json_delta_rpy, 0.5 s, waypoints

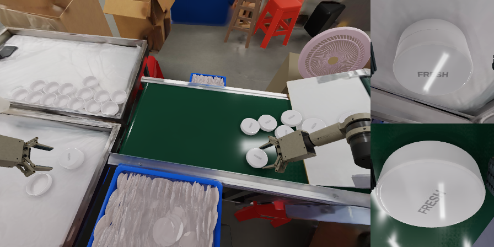R 500 -310 10, 2 37 -93, -100 6 0, 73. L 486 508 45, 11 -33 -94, 93 37 -1, 74. Base. Head 0 60. Camera 302 -1 637, 50 0 -87, 0 -100 0

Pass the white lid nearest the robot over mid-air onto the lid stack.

{"right": {"position": {"x": 0.9, "y": 0.4, "z": 21.9}, "rotation": {"roll": 0.1, "pitch": 0.1, "yaw": -0.1}, "grip": 0.74}, "left": {"position": {"x": -0.1, "y": 0.1, "z": 0.0}, "grip": 1.00}, "head": {"pan": 0.0, "tilt": -0.1}}
